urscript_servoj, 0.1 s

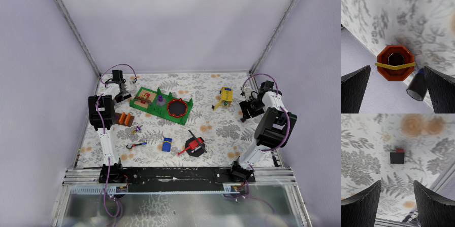R joints -23 104 76 -52 -10 -41, 323 -434 84, 24 9 -97, 34 -94 -1, 56. L joints 3 130 97 -26 -11 68, 533 404 53, 51 24 -83, -72 -41 -56, 88. Camera -170 14 965, 51 2 -86, 0 -100 -2
servoj([-0.3936, 1.8164, 1.3329, -0.9078, -0.1709, -0.7139]) # right
rq_move(95) # right
servoj([0.0517, 2.2637, 1.6903, -0.4550, -0.1971, 1.1800]) # left
rq_move(3) # left

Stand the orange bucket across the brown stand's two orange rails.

rq_move(98) # right
servoj([0.0660, 2.2907, 1.7070, -0.4405, -0.1828, 1.1904]) # left
rq_move(0) # left
